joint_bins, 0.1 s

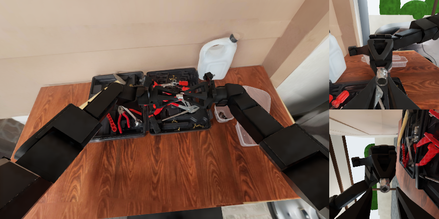R joints -20 19 31 -67 -116 13 71, 526 -46 165, 1 100 0, 0 0 -100, 37. L joints 31 -18 -39 60 4 -65 32, 522 1 164, -1 -100 0, -100 1 0, 17. Torso joints 13. Base. Camera 214 21 617, 49 3 -87, 0 -100 -4

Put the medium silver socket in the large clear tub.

128 127 128 128 128 128 128 97 128 128 128 128 128 128 128 5 128 128 128 128
